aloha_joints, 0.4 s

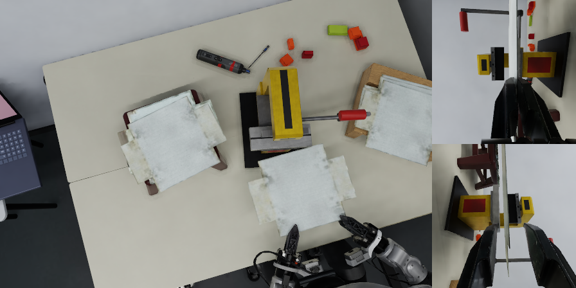R joints 20 -37 12 -49 -60 -9 6, 221 -54 168, 77 64 3, -2 -2 100, 28. L joints 23 20 -6 -52 69 -15 -15, 227 74 165, 87 -49 1, 0 -1 -100, 2. Camera 350 260 1261, 14 -4 -99, -26 -97 0
[0.410, 0.343, -0.098, -0.911, 1.211, -0.265, -0.270, 0.02, 0.349, -0.647, 0.203, -0.855, -1.046, -0.151, 0.106, 0.34]

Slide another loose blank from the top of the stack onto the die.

[0.409, 0.346, -0.097, -0.909, 1.208, -0.268, -0.270, 0.00, 0.270, -0.612, 0.255, -0.832, -1.071, -0.122, 0.174, 0.00]
